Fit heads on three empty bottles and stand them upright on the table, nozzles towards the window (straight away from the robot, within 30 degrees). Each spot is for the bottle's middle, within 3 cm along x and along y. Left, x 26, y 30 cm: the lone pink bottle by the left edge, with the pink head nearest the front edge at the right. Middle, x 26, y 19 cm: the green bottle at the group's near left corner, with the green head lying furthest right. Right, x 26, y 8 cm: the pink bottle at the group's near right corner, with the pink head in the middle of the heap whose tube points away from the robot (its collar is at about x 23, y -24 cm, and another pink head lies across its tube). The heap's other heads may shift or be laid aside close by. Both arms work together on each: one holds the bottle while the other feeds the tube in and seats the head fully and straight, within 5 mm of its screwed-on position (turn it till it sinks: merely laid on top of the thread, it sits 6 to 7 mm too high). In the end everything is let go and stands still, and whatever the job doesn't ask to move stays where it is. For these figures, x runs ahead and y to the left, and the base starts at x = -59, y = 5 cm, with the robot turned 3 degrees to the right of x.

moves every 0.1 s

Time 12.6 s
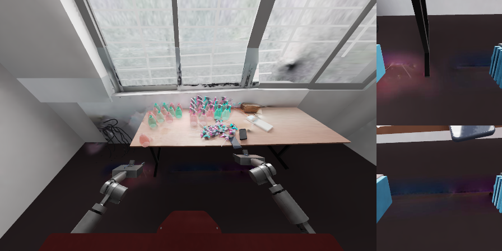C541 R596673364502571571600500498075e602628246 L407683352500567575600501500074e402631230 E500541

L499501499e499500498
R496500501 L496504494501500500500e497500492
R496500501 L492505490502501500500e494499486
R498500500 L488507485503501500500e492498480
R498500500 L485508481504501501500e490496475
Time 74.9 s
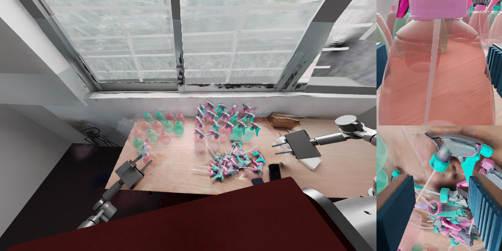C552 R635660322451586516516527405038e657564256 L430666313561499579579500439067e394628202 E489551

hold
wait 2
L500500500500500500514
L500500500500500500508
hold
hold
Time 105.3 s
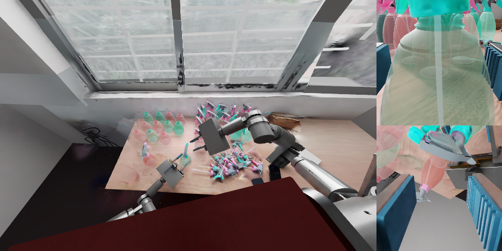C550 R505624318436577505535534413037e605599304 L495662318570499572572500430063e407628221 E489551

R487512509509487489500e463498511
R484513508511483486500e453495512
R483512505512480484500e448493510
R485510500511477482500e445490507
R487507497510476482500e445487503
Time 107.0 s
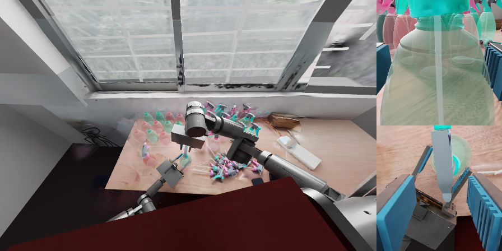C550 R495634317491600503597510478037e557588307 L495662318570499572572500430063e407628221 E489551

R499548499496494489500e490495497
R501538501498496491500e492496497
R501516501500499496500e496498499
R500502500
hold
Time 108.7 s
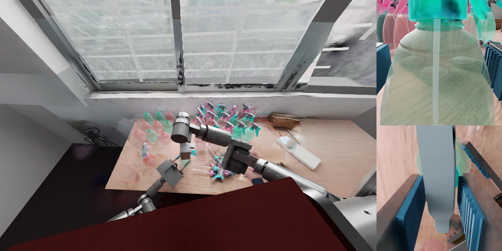C550 R495646318500600501498501400024e551592299 L495662318570499572572500430063e407628221 E489551

R500500500500548500500
R500500500501548500500e500502498
R500500500501548500500e501500501
R500500500500548501500
R500500500500548501500
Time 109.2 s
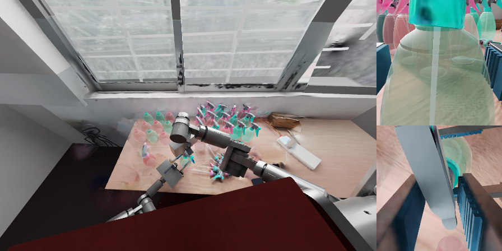C550 R495646318500600501417501445024e550593298 L495662318570499572572500430063e407628221 E489551

R501501500500549500500
R500500500500549500500
R500500500500548500500
R500501500500549500500
R500500500500500500500
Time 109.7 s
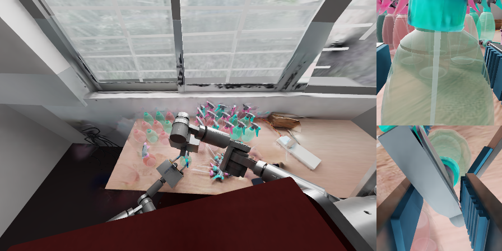C550 R495646317501600500402501520026e550593298 L495661318570499571571500430063e407628221 E489551

R500500500500500500500
R500500500500516500500
R500500500500506500500
hold
R500500500500501500506 L500500500500500500504
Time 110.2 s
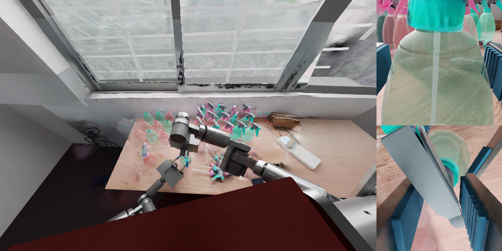C550 R495646318501600500403501526027e550593298 L495661318570499572572500430063e407628221 E489551

R500500500500477500514 L500500500500500500514
R500500500500454500500 L500500500500500500512
R500500500500472500488
R500500501500495500488
R500500500500500500488e503495506
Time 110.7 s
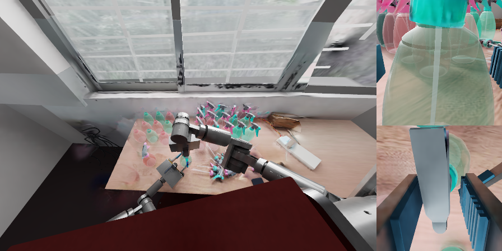C550 R495647317501600500401501487025e551591300 L495662318570500572572500430074e407628221 E489551

R500500500500500500488e503494506
R501497501500499500488 L501497501e505501495
R500494500500499500490 L502494502e506501494
R500496500500480499490 L501496502
R500499500499460499494
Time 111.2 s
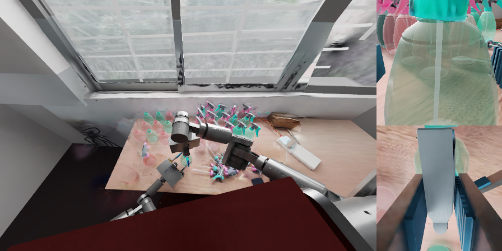C550 R495645317502600500407501464018e552589303 L495661319570500572572500430074e408628220 E489551

R500500500499455500494
R501500500500455500494
R501500500500456500504
R500500500499456500500
R500500501499456499500
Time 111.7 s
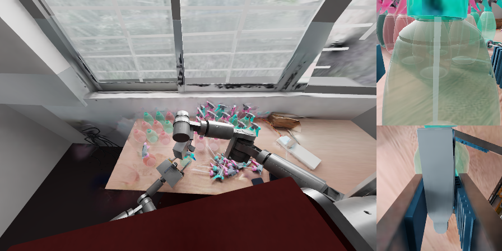C550 R495645317501600500469500405018e554585306 L495661319570500572572500430074e408628220 E489551

R501501501500455499500
R501500500500456500500e502500501
R501500499499456500500e501502499
R501501500499456500500 Le505500497
R501501500500456500500 Le505500496
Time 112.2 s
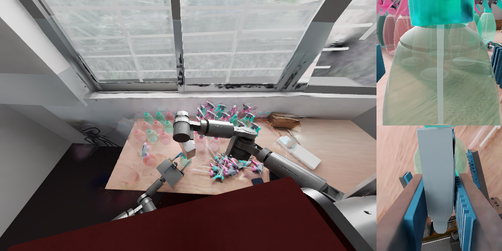C550 R495645317501600500554499416018e555583308 L495660319570500572572500430074e408628219 E489551

R501500500500456499500
R501500500499456499500e499500500
R501500500499476500500e499506496 L500500500500500500494
R501501499500497500500 L500500500500500500494
L500500500500500500488
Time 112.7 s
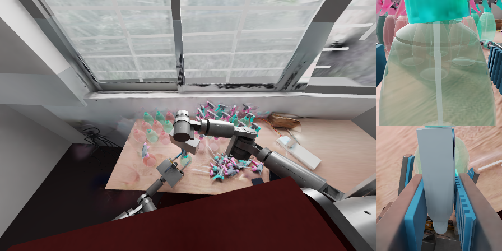C550 R495645318501600500586500450018e555583308 L495660319570500572572500430069e409628219 E489551

R501500500 L500500500500500500488
R501500500500500500516 L500500500500500500488
R500500500500500500516e497505496 L500499500500500500488
R500500500500500500505e497505495 L500499500500500500494
L500500500500500500494
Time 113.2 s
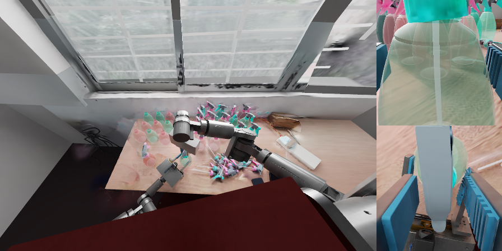C550 R495645317501600500587499450033e554584307 L495661319570500572572500430066e409628219 E489551

L500500500500500500494
L500500500500500500504
hold
hold
hold
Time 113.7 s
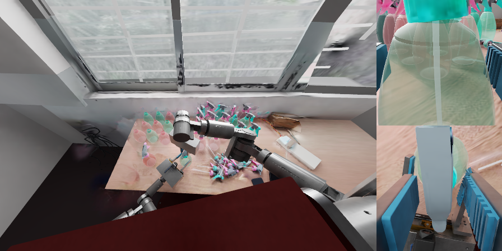C550 R495644318501600501586500450033e554584307 L495661319570500572572500430066e409628219 E489551

hold
R500482500
R500464499
R508464494
R517469488
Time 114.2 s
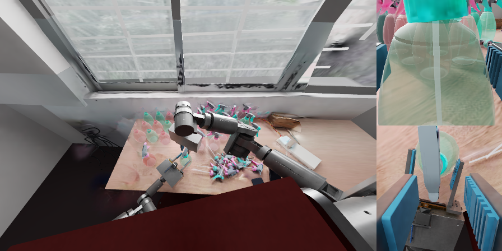C550 R497632315501600500587500450033e554580309 L495661319570500572572500430066e409628219 E489551

R523473485e505507500
R526475482e504511497
R515487489
R503498498
hold
